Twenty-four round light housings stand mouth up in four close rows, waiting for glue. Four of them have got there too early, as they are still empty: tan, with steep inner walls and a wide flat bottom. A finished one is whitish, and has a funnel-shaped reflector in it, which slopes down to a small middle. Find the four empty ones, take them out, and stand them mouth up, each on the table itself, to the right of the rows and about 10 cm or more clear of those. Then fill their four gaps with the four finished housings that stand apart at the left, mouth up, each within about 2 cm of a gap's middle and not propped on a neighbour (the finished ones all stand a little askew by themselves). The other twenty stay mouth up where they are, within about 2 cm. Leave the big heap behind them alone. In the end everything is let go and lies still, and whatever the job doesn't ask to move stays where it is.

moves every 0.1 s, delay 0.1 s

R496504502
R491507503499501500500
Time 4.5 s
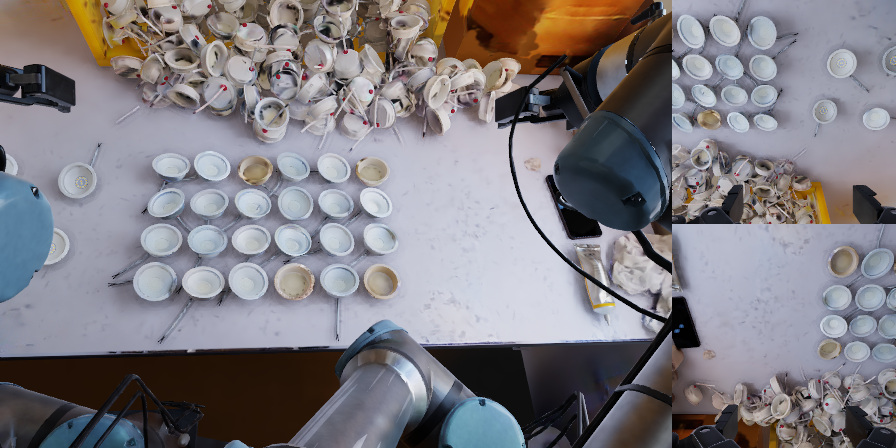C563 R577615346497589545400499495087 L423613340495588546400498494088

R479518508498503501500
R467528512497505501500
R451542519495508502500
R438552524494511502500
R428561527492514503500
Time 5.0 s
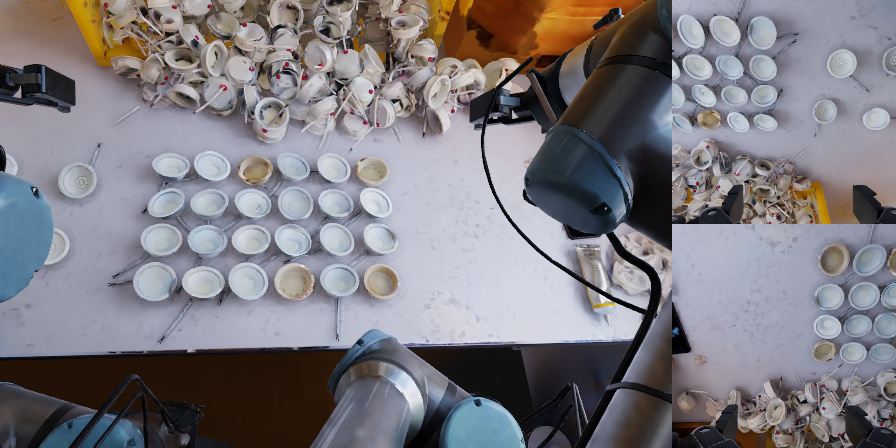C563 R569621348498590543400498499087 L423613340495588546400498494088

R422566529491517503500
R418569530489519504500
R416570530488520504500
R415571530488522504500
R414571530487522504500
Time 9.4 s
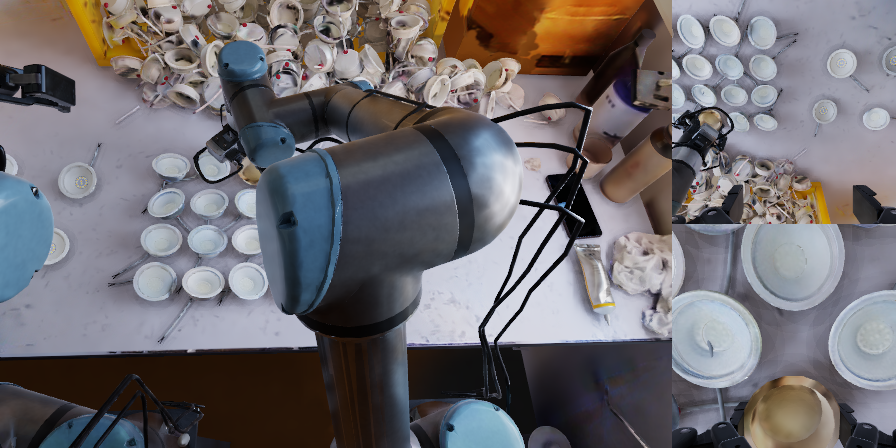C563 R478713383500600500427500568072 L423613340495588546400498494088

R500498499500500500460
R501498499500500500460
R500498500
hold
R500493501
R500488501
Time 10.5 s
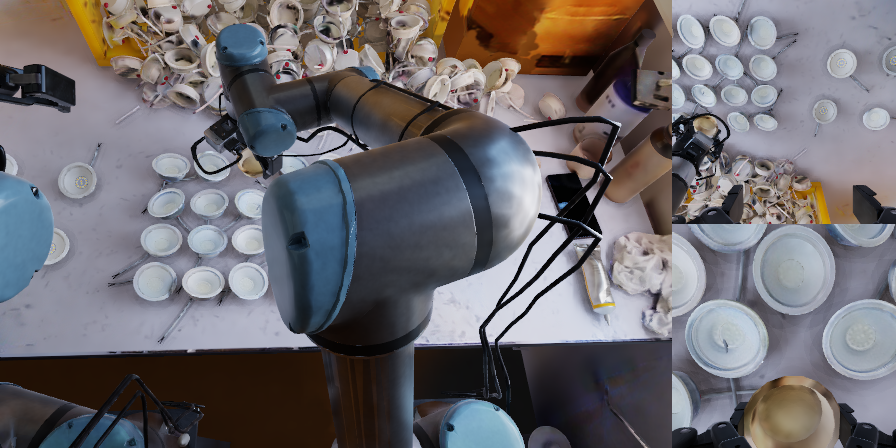C563 R479705383500600500426500568072 L423613340495588546400498494088

R574467505
R593481506
R605490506
R611496506
R614498507
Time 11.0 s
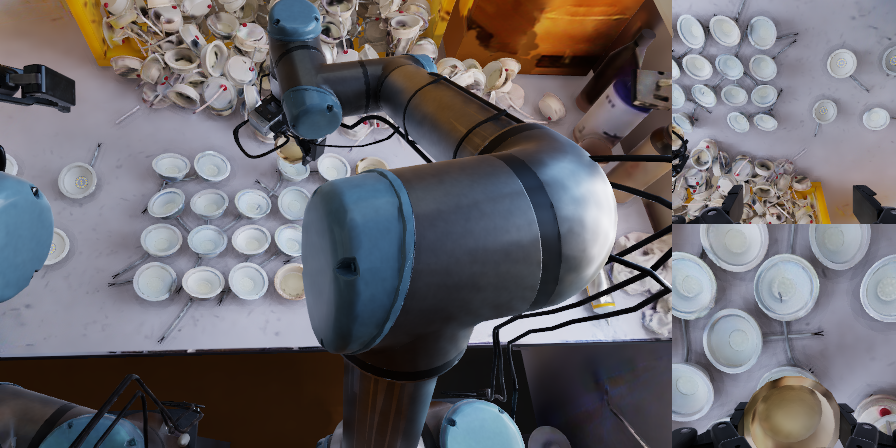C563 R501694385500600500426500568072 L423613340495588546400498494088

R616500507
R616500507
R617501507
R617501507
R617501506
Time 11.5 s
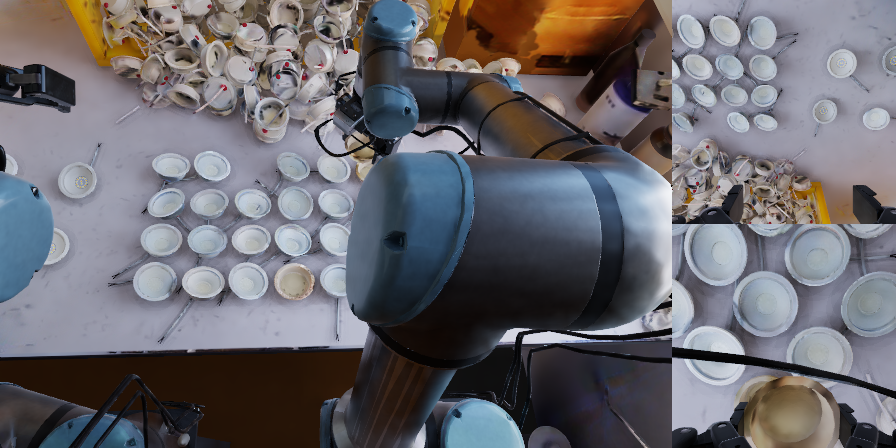C563 R536693387500600500426500568072 L423613340495588546400498494088

R617501506
R617501506
R617501507
R608506506
R600512506
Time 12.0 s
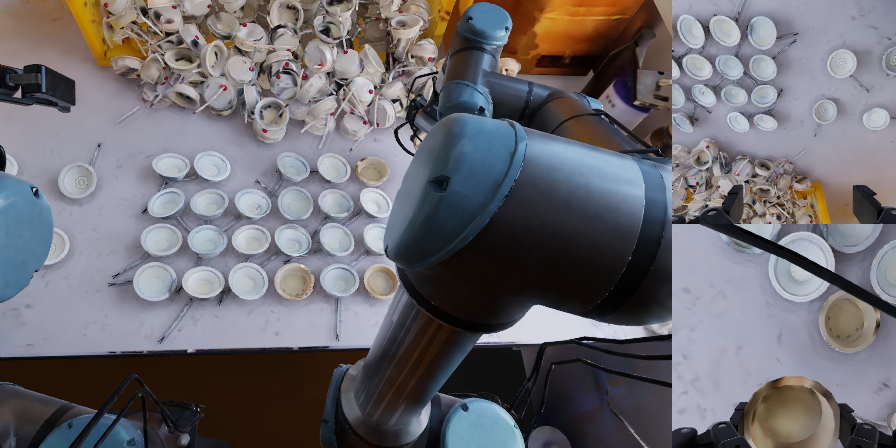C563 R568693389500600500426500568072 L423613340495588546400498494088

R576530504
R555546504
R534553503
R518554501
R509545500
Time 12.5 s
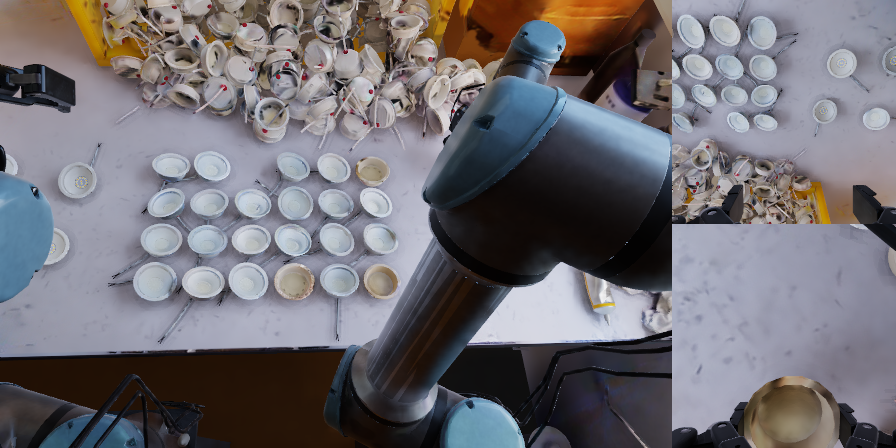C563 R592700391500600501427500568072 L423613340495588546400498494088

R504535500
R502523500
R501515500
R500509500499500500515
R500505500499500500515
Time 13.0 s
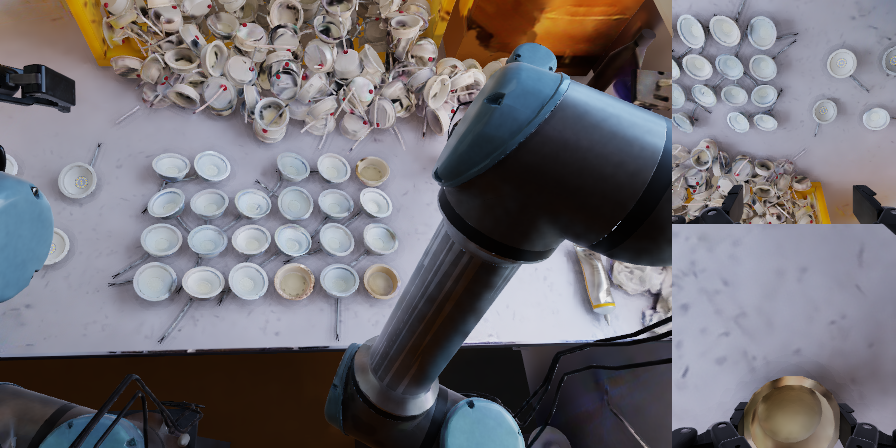C563 R594711391500600501426500568072 L423613340495588546400498494088

R500503500499500500515
R500502500500500500515
R500501501500500500515
hold
hold
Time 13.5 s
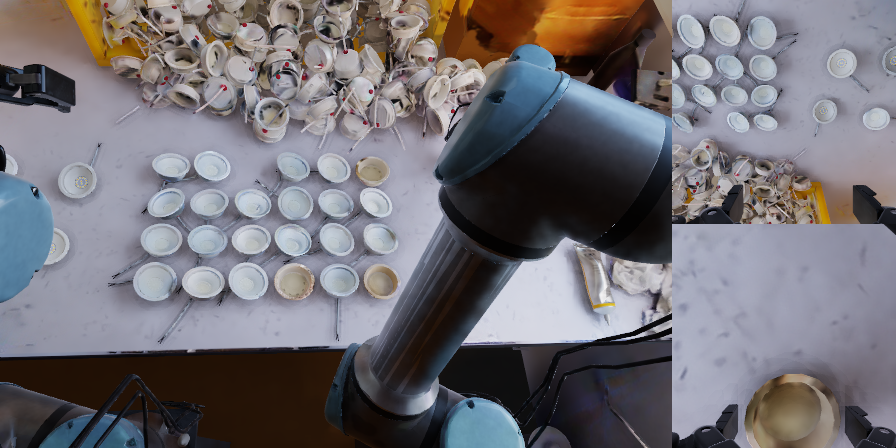C563 R594712391500600500426500568087 L423613340495588546400498494088

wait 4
R500494500
R500489500
R500473500
R499458500
R489450499
R478447497
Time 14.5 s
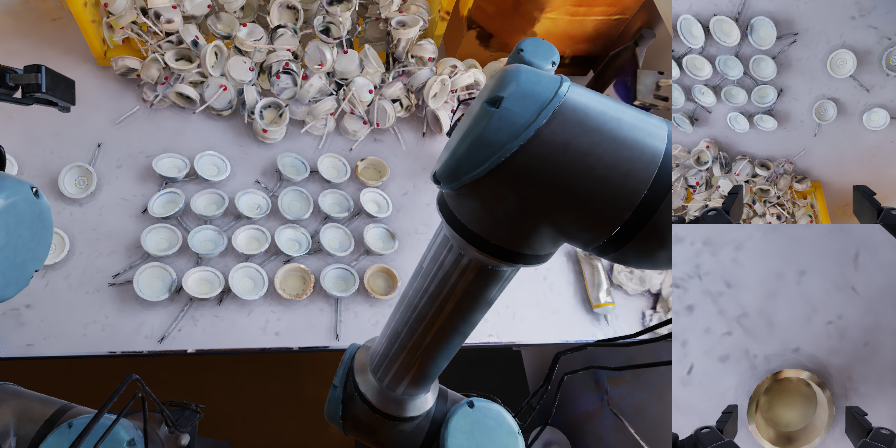C563 R594707391500600500426500568087 L423613340495588546400498494088

R456459495
R436471493
R418484492
R405494490
R398499489
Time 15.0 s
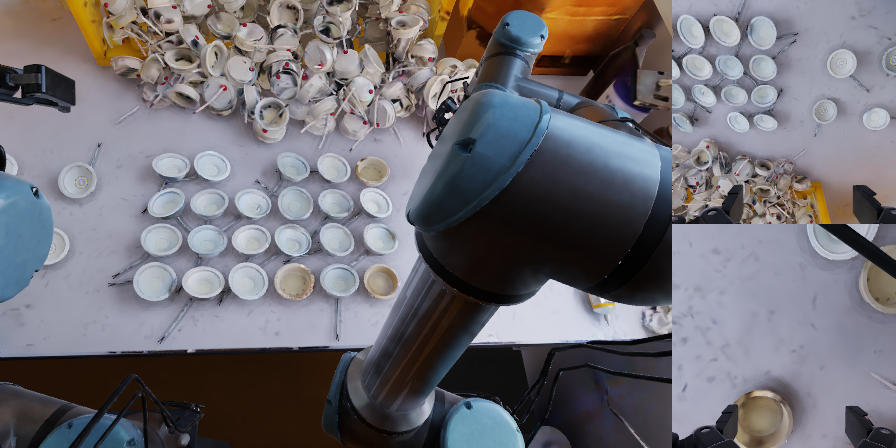C563 R580696390500600500427500568087 L423613340495588546400498494088

R395501488
R403502489
R412502490
R432502491
R449501493
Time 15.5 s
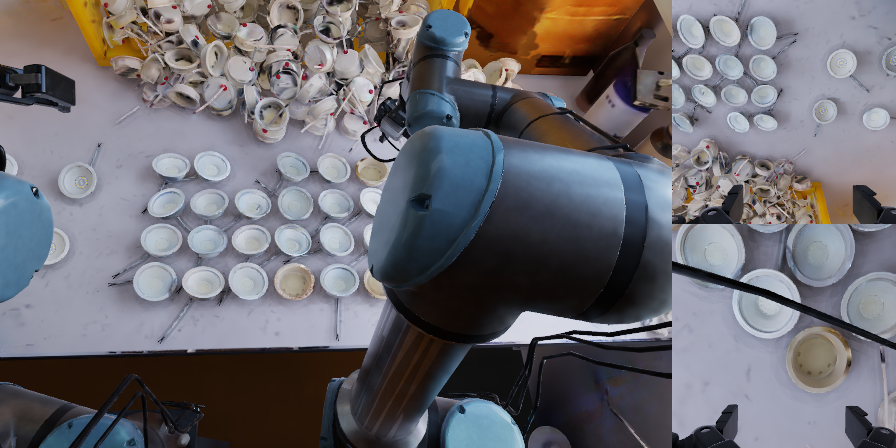C563 R551696387500600500426500568087 L423613340495588546400498494088

R467501495
R481501497
R490501498
R495501499
R498501499
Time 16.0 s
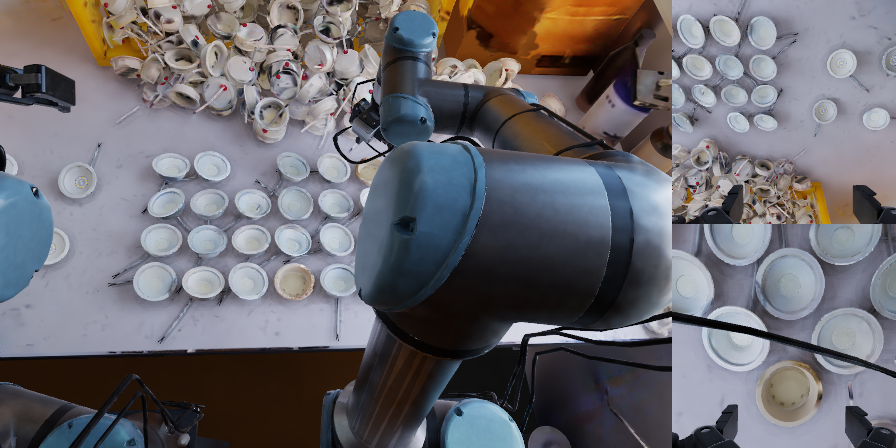C563 R541696386500600500426500568087 L423613340495588546400498494088

hold
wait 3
R501506500
R501512500
R501527500
R501540500
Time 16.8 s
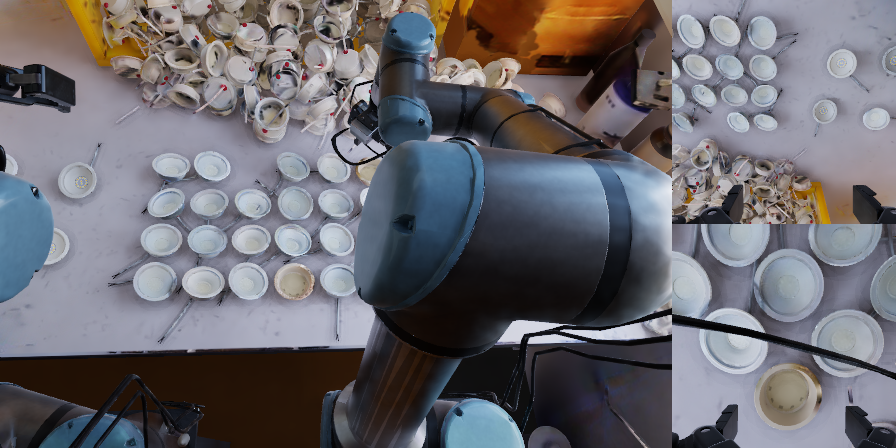C563 R540698386500600500426500568087 L423613340495588546400498494088

R500545500
R500546500
R500537499
R500529499
R500518500
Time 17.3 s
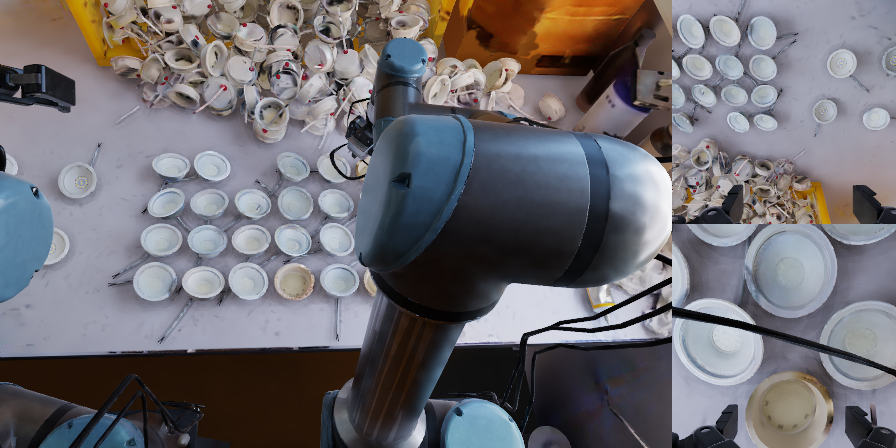C563 R540710386500600500426500568087 L423613340495588546400498494088

R500510500
R500504500500500500460
R500500500500500500460
R500499500500500500460
hold
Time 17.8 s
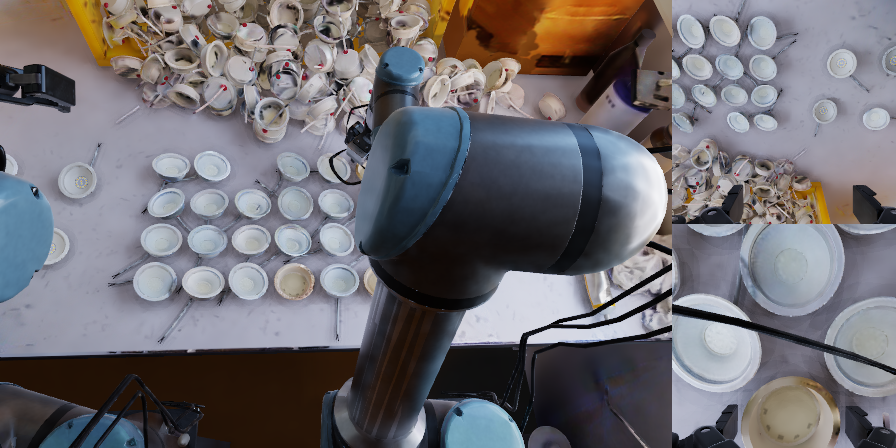C563 R540713386500600500426500568081 L423613340495588546400498494088

R500499500500500500460
R500499500500500500460
R500499500500500500460
R500499500500500500460
hold
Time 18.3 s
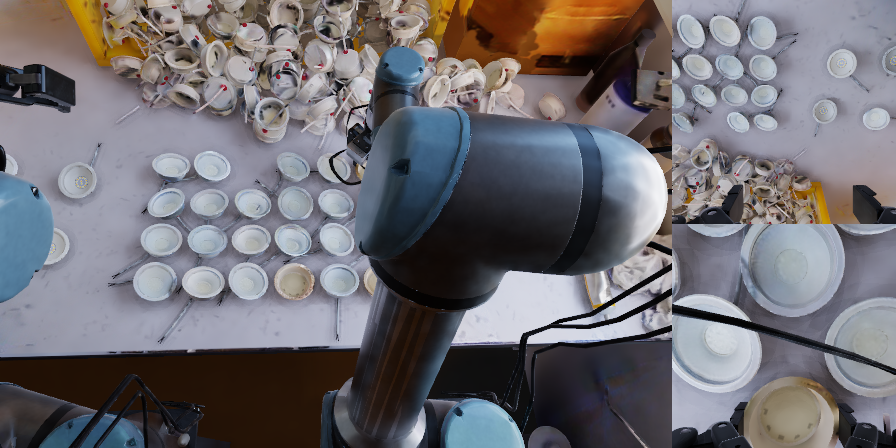C563 R540713386500600500426500568072 L423613340495588546400498494088

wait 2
R501493501
R500487501
R501470501
R501455500
R512447496
R524443492
R548455485
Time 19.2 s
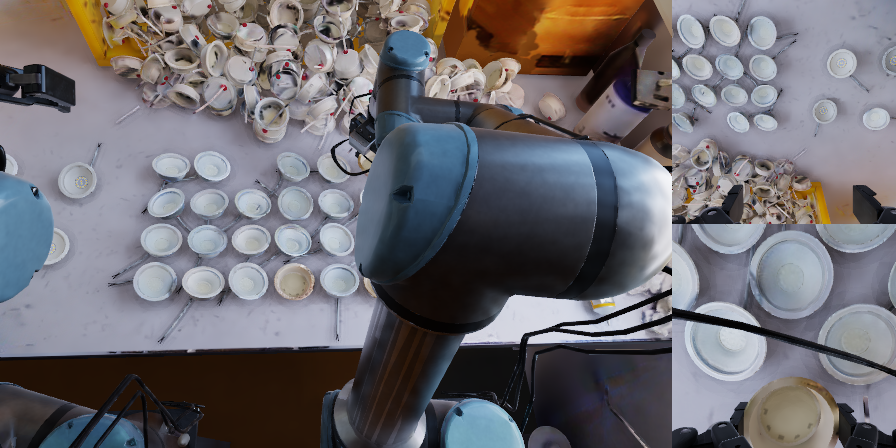C563 R541704385500600500426500568072 L423613340495588546400498494088

R569467478
R586480472
R598490467
R604496465
R607499464
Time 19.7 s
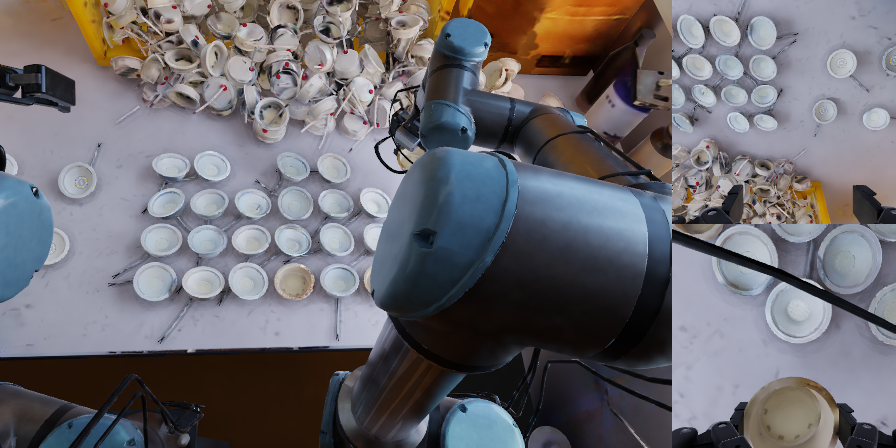C563 R562694379500600500426500568072 L423613340495588546400498494088

R599506466
R590513469
R568531476
R548547483
R529553489
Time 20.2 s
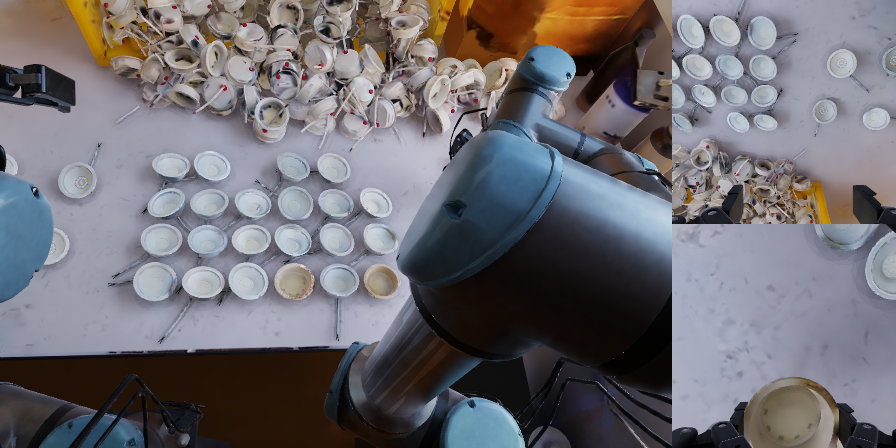C563 R588695371500600500427500568072 L423613340495588546400498494088

R516554493
R508544496
R503534497
R501523498
R500514498
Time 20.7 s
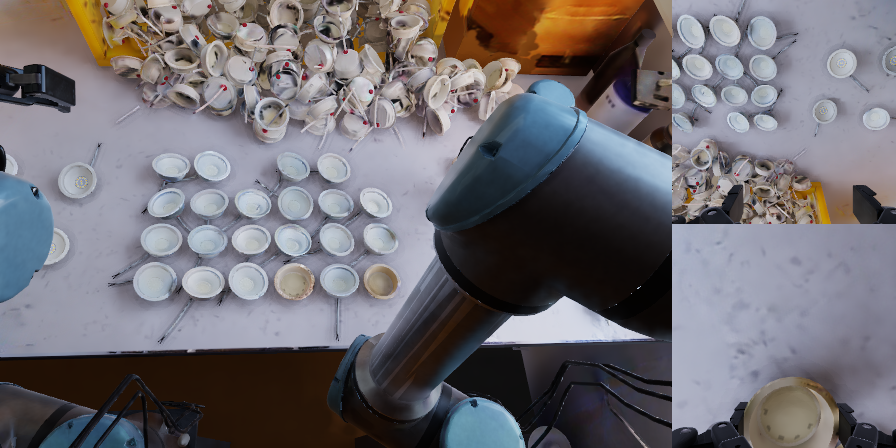C563 R595710369500600500426500568072 L423613340495588546400498494088

R500508498500500500516
R500505499500500500516
R500503499500500500516
R500502499500500500516
R500502499500500500515
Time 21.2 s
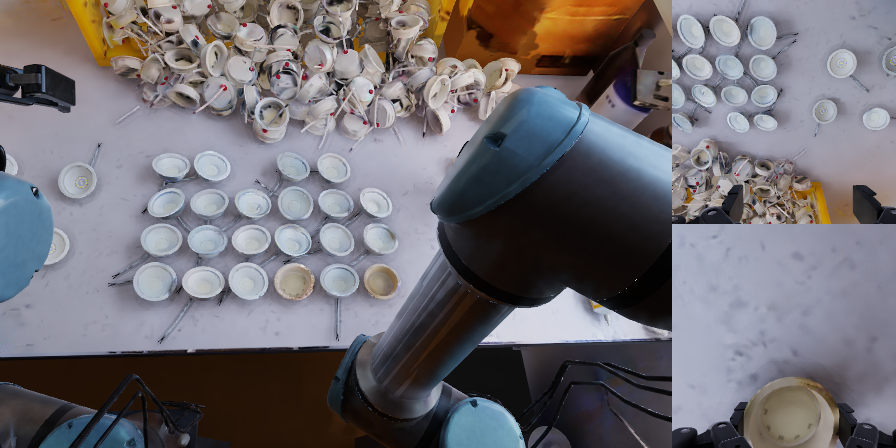C563 R595712368500600501426500568080 L423613340495588546400498494088

hold
hold
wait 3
R500493500
R500487500
R499469500
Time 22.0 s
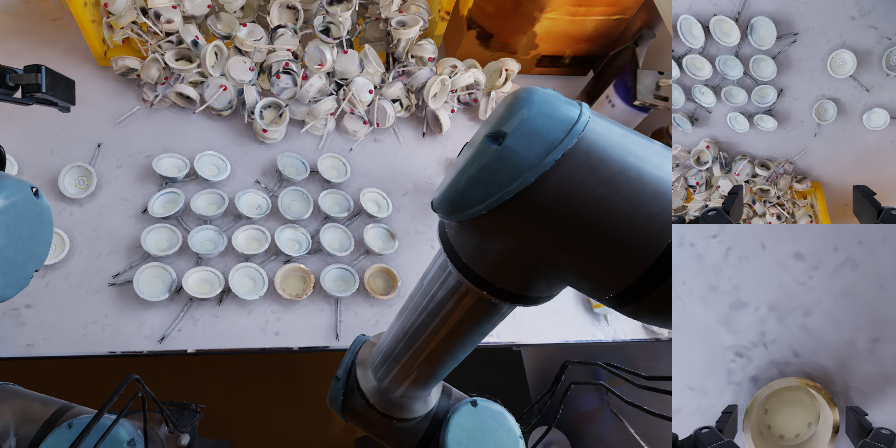C563 R595712368500600500426500568088 L423613340495588546400498494088

R499452500
R486447494
R473446487
R450460476
R431474466
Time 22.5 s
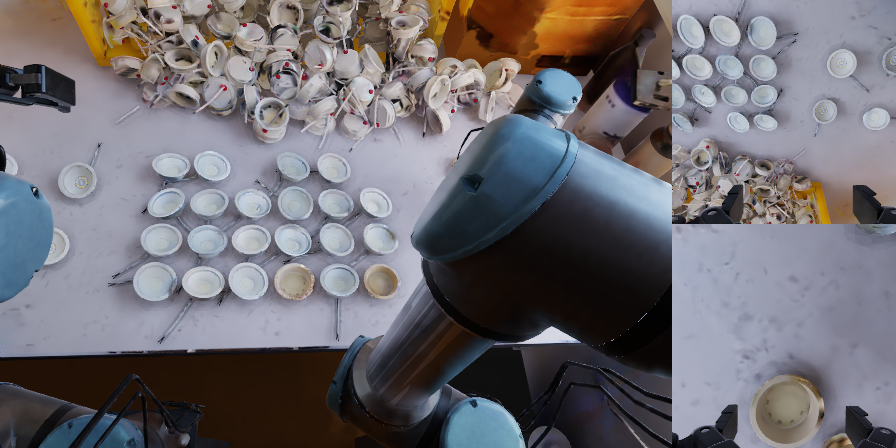C563 R593700367500600500426500568088 L423613340495588546400498494088

R414487457
R404494452
R399498449
R397500447
R396501446
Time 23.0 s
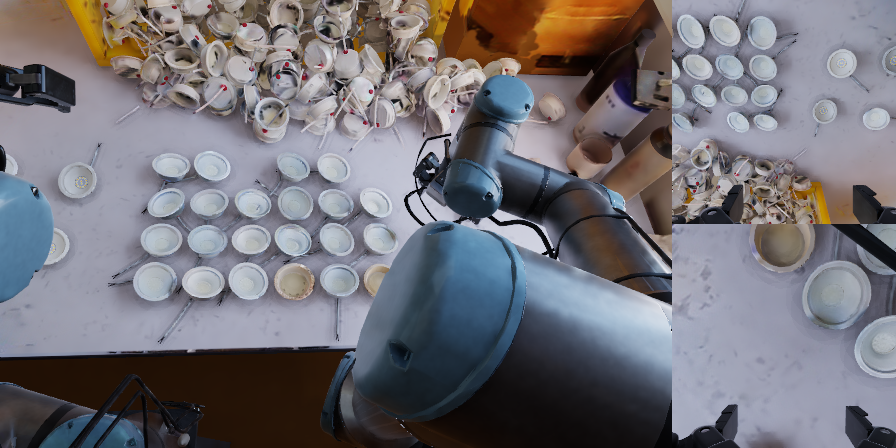C563 R567696355500600501426500568088 L423613340495588546400498494088

R395502446
R395502446
R395502446
R395502446
R396502446
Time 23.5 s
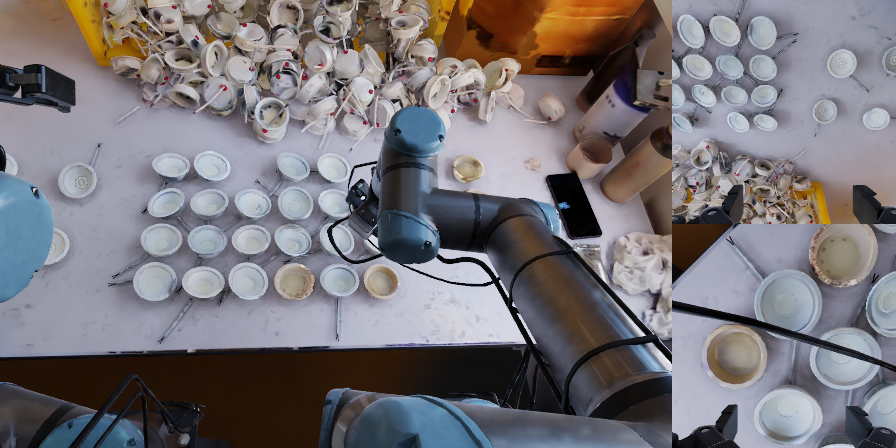C563 R536696339500600501426500568088 L423613340495588546400498494088

R404502450
R413501454
R432501463
R448500473
R466500483
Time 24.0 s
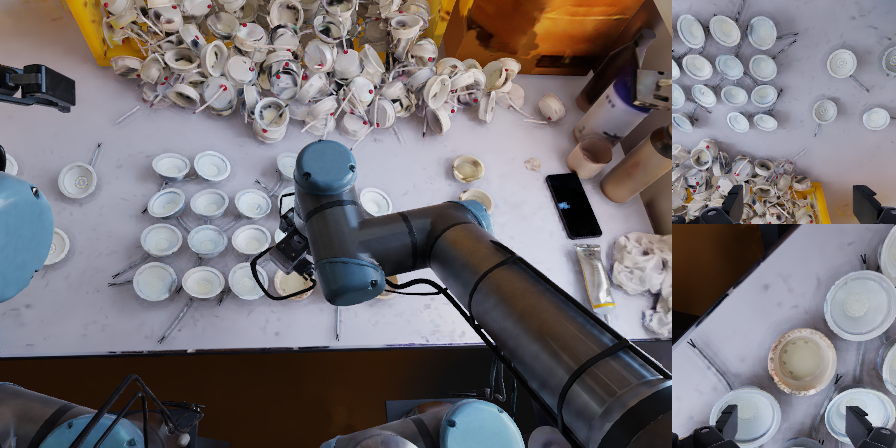C563 R508697325500600500426500568088 L423613340495588546400498494088

R480499490
R489499495
R494499498
R497499500
R498499500
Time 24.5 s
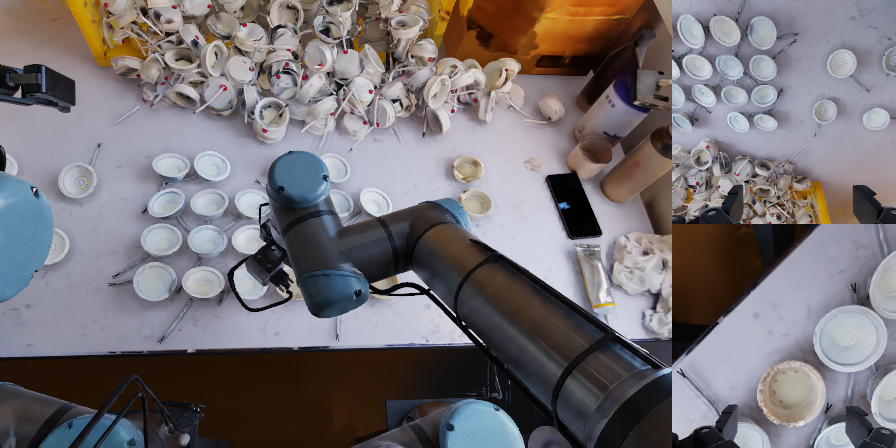C563 R502697321500600500426500568088 L423613340495588546400498494088

hold
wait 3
R500506501
R500511501
R500526501
R500540500
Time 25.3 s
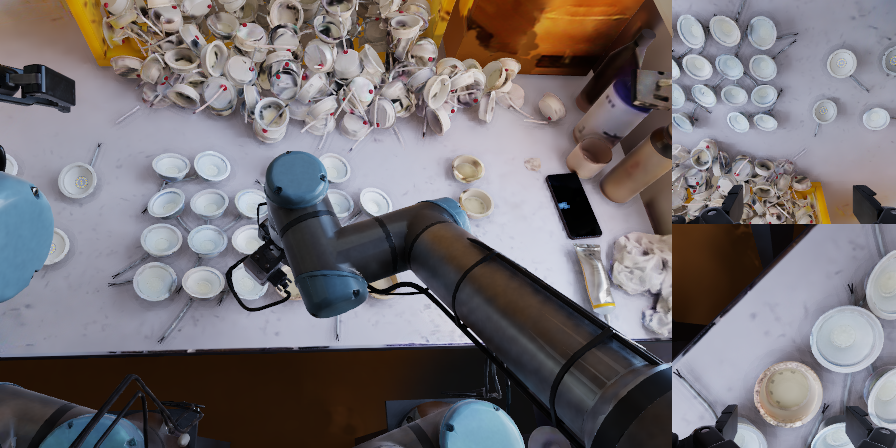C563 R501697322500600501426499568088 L423613340495588546400498494088

R500545499
R500547499
R501538498
R501530498
R501520498
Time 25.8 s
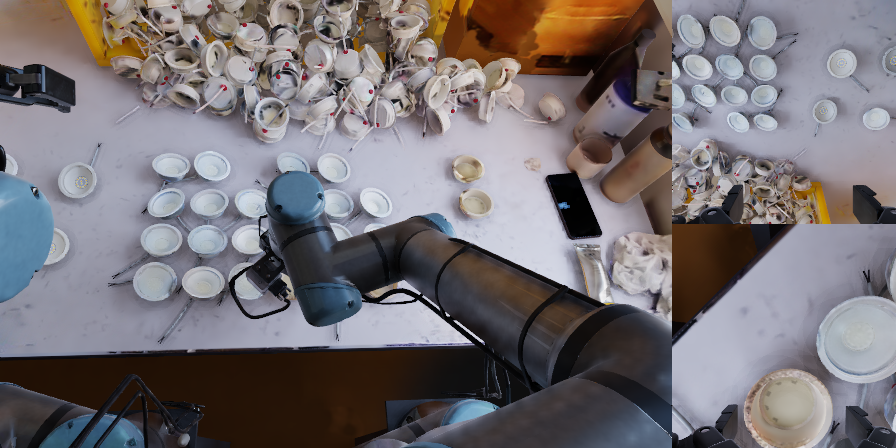C563 R501709322500600501426499568088 L423613340495588546400498494088

R501512498
R501505498499500500460
R501501499499500500460
R501500499499500500460
hold
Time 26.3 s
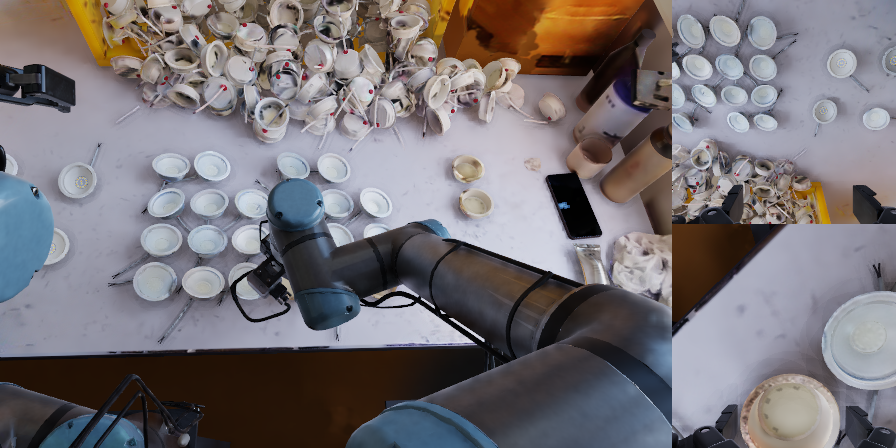C563 R501713322500600501426500568081 L423613340495588546400498494088

R500499500500500500460
R500499499500500500460
R500499499500500500460
R500500499500500500460
R500494499
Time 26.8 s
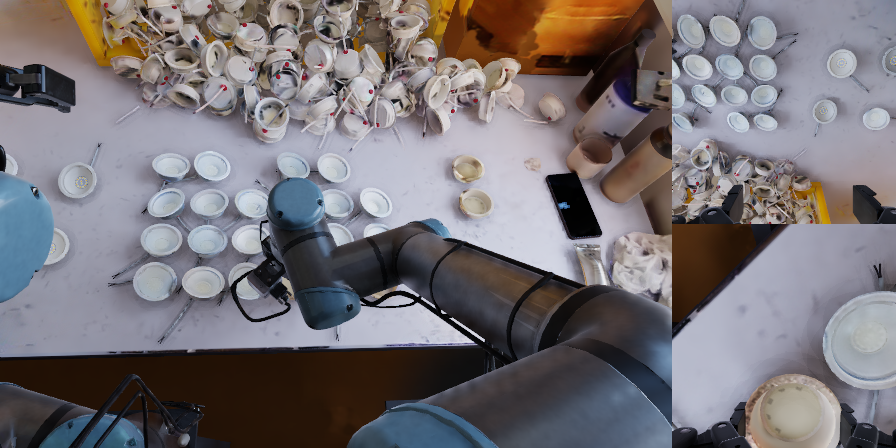C563 R501713322500600500426500568072 L423613340495588546400498494088

R500487500
R501468500
R501451500
R517444501
R533443501
R561456501
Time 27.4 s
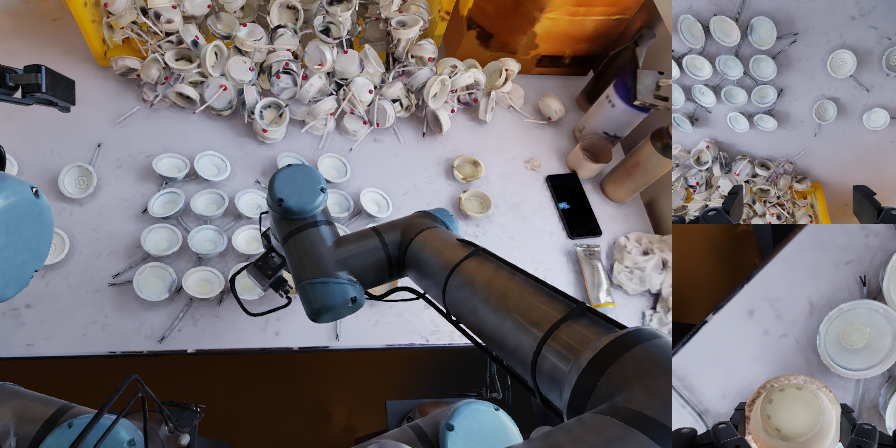C563 R502703322500600500426500568072 L423613340495588546400498494088

R584470501
R601483501
R612493499
R617498499
R620500499
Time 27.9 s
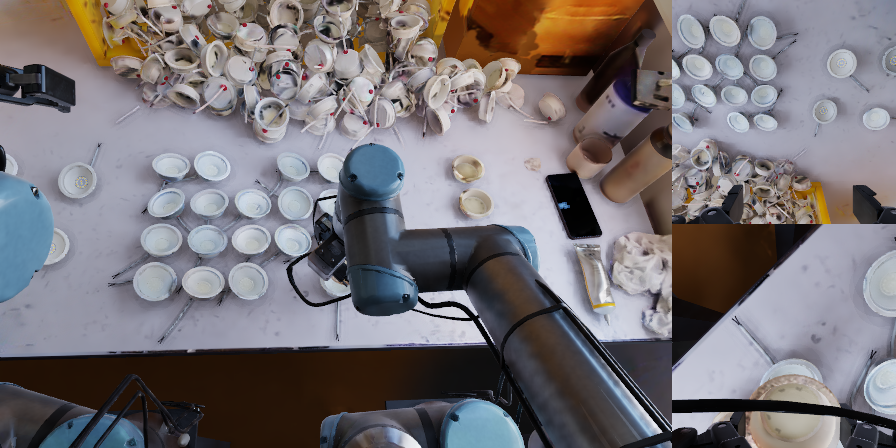C563 R527693323500600500426500568072 L423613340495588546400498494088

R621501498
R621501498
R622501498
R622501498
R615505498
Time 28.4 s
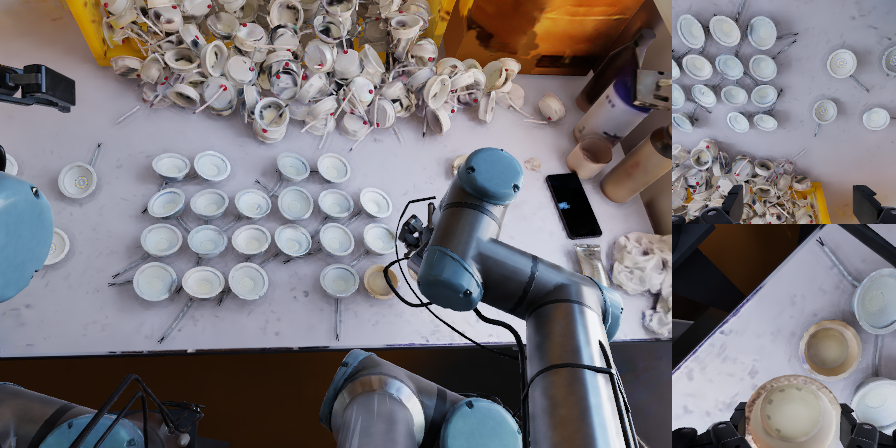C563 R564693323500600500426500568072 L423613340495588546400498494088

R609509499
R586527499
R565544499
R541552499
R522556498
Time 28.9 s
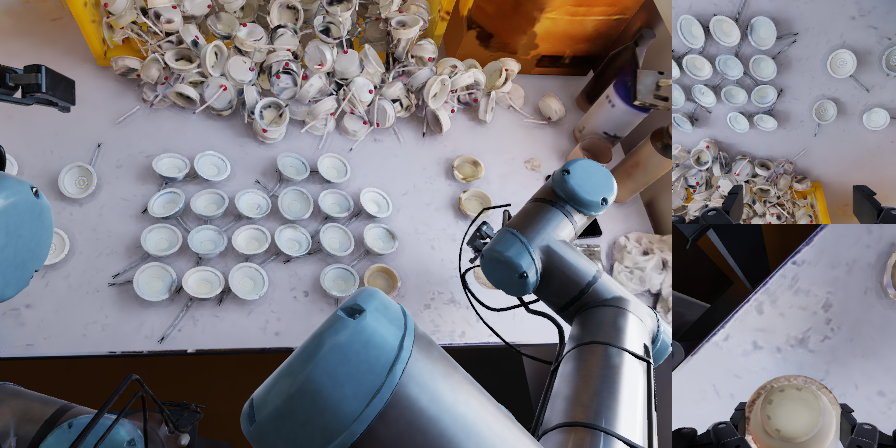C563 R593698324500600500427500568072 L423613340495588546400498494088

R511546498
R504536499
R502524499
R500514499
R500508499500500500515
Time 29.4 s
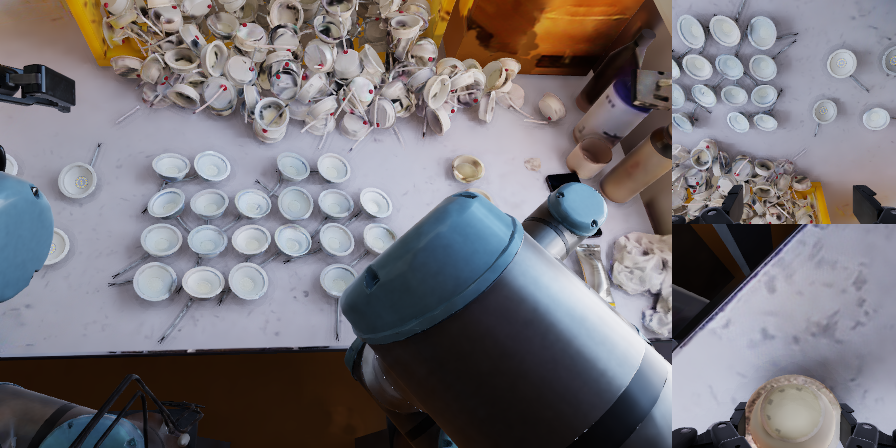C563 R597711323500600500426500568072 L423613340495588546400498494088

R500504499500500500515
R500502499500500500515
R500501499500500500515
R500501500500500500515
hold
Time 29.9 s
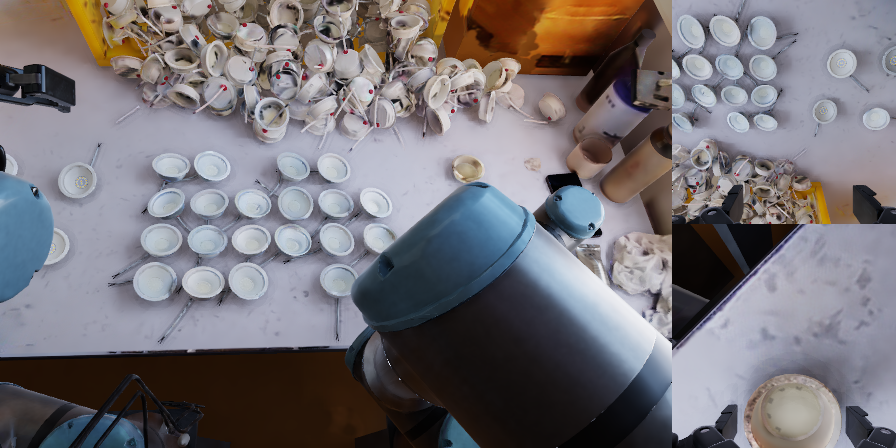C563 R597712323500600501426500568087 L423613340495588546400498494088

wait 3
R500494500
R500488500
R499472500
R500457500
R489450500
